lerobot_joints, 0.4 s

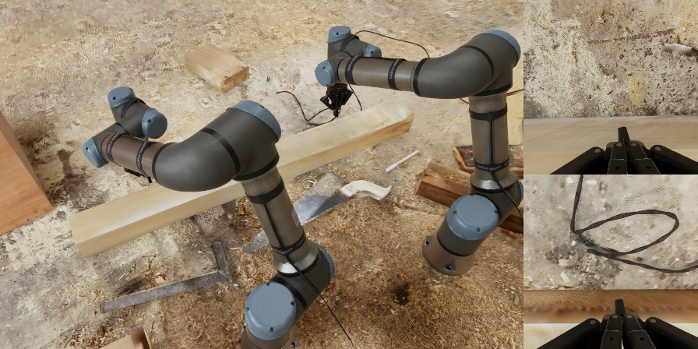R joints -75 -118 -88 -74 92 13, 617 -270 92, -17 0 -99, 2 -100 0, 0. L joints -66 -118 -87 -74 94 22, 604 450 92, -17 0 -99, 2 -100 0, 0. Camera -339 482 1147, 58 -27 -77, -42 -91 0
{"right_j1.pos": -75.3, "right_j2.pos": -117.7, "right_j3.pos": -87.6, "right_j4.pos": -74.3, "right_j5.pos": 92.5, "right_j6.pos": 13.1, "right_grip.pos": 0, "left_j1.pos": -65.8, "left_j2.pos": -118.1, "left_j3.pos": -87.2, "left_j4.pos": -73.9, "left_j5.pos": 93.9, "left_j6.pos": 22.4, "left_grip.pos": 0}

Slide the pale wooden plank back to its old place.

{"right_j1.pos": -73.5, "right_j2.pos": -111.1, "right_j3.pos": -84.4, "right_j4.pos": -80.7, "right_j5.pos": 91.8, "right_j6.pos": 15.0, "right_grip.pos": 47, "left_j1.pos": -66.4, "left_j2.pos": -111.0, "left_j3.pos": -84.7, "left_j4.pos": -80.4, "left_j5.pos": 92.4, "left_j6.pos": 22.0, "left_grip.pos": 47}
